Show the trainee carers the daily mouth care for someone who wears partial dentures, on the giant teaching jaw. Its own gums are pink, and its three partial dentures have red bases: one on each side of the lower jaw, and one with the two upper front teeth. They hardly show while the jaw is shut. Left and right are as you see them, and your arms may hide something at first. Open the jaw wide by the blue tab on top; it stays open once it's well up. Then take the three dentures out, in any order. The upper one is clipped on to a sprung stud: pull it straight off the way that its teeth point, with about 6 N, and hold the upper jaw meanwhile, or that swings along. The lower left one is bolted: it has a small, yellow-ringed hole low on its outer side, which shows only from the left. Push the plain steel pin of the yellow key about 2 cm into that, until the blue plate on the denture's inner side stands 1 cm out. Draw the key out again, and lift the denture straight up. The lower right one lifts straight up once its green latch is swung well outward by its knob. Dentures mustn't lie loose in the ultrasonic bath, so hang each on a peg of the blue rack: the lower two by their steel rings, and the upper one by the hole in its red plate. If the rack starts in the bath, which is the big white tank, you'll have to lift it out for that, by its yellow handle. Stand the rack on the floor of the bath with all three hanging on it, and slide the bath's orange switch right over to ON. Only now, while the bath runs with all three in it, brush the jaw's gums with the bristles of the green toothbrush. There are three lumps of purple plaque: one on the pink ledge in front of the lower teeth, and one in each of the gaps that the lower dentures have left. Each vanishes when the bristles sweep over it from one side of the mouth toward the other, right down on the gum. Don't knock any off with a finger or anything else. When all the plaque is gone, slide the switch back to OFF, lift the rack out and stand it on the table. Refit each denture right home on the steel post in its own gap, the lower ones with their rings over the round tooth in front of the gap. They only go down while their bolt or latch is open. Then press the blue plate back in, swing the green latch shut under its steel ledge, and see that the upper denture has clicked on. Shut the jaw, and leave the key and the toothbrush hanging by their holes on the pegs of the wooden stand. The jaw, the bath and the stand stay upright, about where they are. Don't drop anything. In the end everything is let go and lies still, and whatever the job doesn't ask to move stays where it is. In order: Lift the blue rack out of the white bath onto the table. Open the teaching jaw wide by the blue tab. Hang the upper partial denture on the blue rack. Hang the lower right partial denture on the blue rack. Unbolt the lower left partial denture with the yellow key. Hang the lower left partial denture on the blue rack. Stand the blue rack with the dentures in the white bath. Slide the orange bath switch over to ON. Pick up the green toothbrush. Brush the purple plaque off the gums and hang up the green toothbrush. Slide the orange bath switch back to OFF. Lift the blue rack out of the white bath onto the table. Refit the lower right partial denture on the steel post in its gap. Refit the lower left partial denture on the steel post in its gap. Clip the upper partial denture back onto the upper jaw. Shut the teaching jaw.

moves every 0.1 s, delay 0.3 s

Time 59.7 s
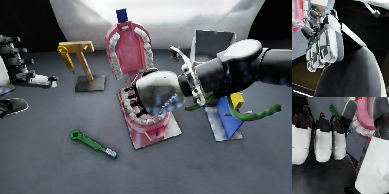C554 R499599325483594529592505539030 L441570305539592500586464536054

R527506522505508496500
R527506522505508496500
R522505516503506496500
R514502511502503498500
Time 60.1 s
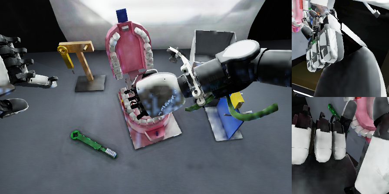C554 R499600325484594530592504539030 L441570305539592500586464536055

R506500505
R502501502
hold
hold
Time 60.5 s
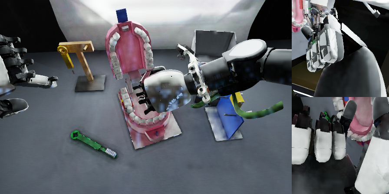C554 R504601330488594533594500534030 L441570305539592500586464536055

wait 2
R500505502
R501510504
R501512504
R498511502499500499500
R497506500
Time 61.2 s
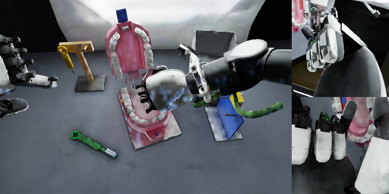C554 R506603331489593534594499533030 L441570305539592500586464536055

R496505500
R497506501
R498508501
R498508501
